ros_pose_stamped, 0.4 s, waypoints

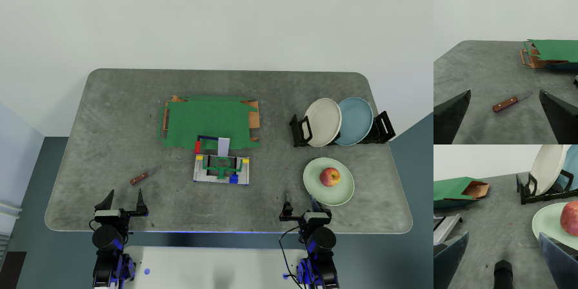R 239 -282 101, 96 8 -28, 3 -99 -17, 88. L 238 310 123, 98 4 -21, 4 -100 1, 88. Camera 15 13 959, 44 -1 -90, 2 -100 2
right_pose: {position: {x: 0.2391, y: -0.2825, z: 0.1008}, orientation: {x: -0.799, y: 0.038, z: -0.596, w: 0.076}}
right_gripper: {position: 0.0878}
left_pose: {position: {x: 0.2378, y: 0.3097, z: 0.1231}, orientation: {x: -0.779, y: -0.019, z: -0.627, w: 0.010}}
left_gripper: {position: 0.0878}

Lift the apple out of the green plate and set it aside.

right_pose: {position: {x: 0.2505, y: -0.3148, z: 0.1014}, orientation: {x: -0.845, y: 0.077, z: -0.527, w: 0.042}}
